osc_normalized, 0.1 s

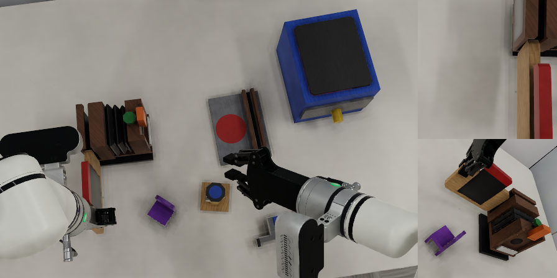R 317 -36 173, 51 61 -61, 77 0 64, 20. L 275 190 112, 2 0 -100, -2 -100 0, 11. Camera 168 24 921, 26 -4 -97, -14 -99 0

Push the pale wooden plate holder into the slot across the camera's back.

[0.000, 0.000, 0.000, 0.000, 0.000, 0.000, 0.34, 0.022, -0.002, 0.003, -0.001, -0.009, 0.001, 1.00]
